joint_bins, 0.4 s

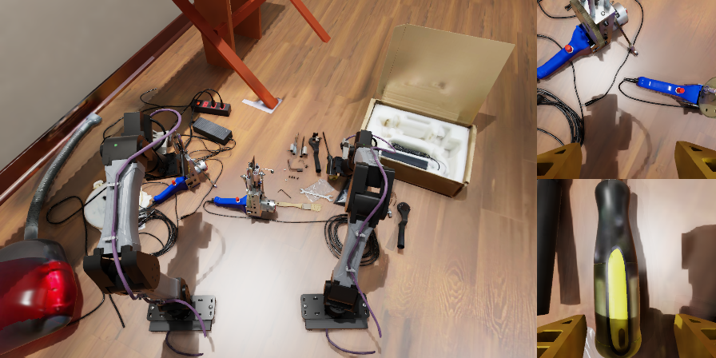R joints -15 126 92 -36 -20 -7, 484 -304 35, 38 25 -89, -4 -96 -28, 51. L joints 5 84 97 -79 9 -1, 317 233 293, 42 -13 -90, 4 -99 16, 53. Camera -180 -48 981, 56 1 -83, -1 -100 -2

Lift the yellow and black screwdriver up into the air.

128 128 121 135 128 128 142 128 128 128 128 128 128 142
